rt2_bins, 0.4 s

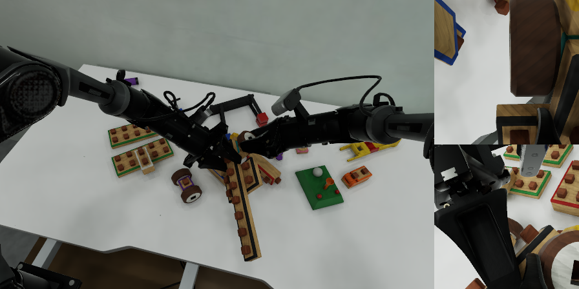R 378 -24 162, 5 85 -52, 88 -28 -38, 51. L 326 11 139, -7 -84 -53, 20 -54 82, 31. Camera 21 -22 643, 56 12 -82, 21 -98 0

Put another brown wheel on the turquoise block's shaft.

0 124 131 120 126 130 130 229 128 124 134 124 126 127 255
